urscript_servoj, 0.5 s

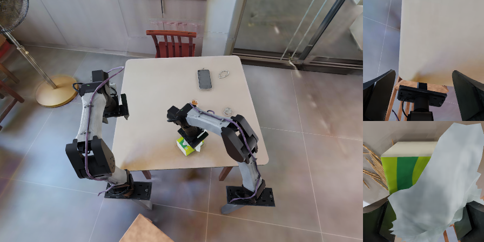R joints 51 119 92 -70 15 102, 240 0 37, 12 -26 -96, -77 -64 7, 69. L joints 13 85 81 -69 -1 -2, 277 345 176, 28 8 -96, 26 -97 0, 86. Camera -163 19 920, 51 3 -86, 5 -100 -1
servoj([0.8896, 2.0778, 1.5979, -1.2168, 0.2575, 1.7748]) # right
rq_move(51) # right
servoj([0.2317, 1.4888, 1.4181, -1.2038, -0.0102, -0.0308]) # left
rq_move(3) # left

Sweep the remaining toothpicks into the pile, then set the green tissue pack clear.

servoj([0.8456, 1.8776, 1.4230, -1.2059, 0.2995, 1.7614]) # right
rq_move(173) # right
rq_move(1) # left
